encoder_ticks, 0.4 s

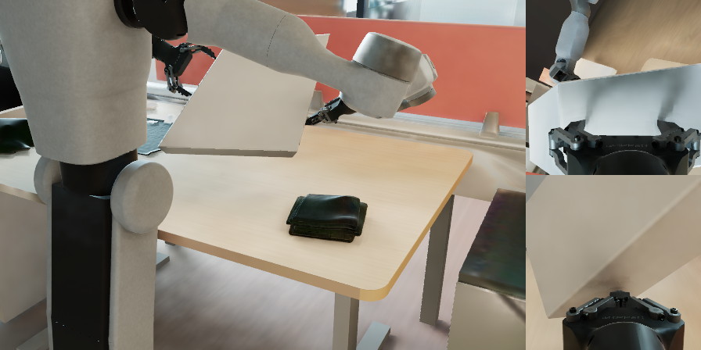R joints -39 20 -9 86 39 14 -72, 427 -249 207, 11 87 -49, 98 -2 19, 0. L joints 33 -30 14 -119 -9 -20 47, 344 -29 304, -1 -92 -39, -50 34 -79, 102. Camera -725 -808 594, 80 47 -38, 50 -86 -1
1607,2279,1949,3026,2496,2211,1234,0,2427,1703,2208,694,1951,1820,2585,102

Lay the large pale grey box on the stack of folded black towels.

1560,2176,1964,3063,2581,2216,1231,0,2426,1598,2220,757,1876,1883,2621,102
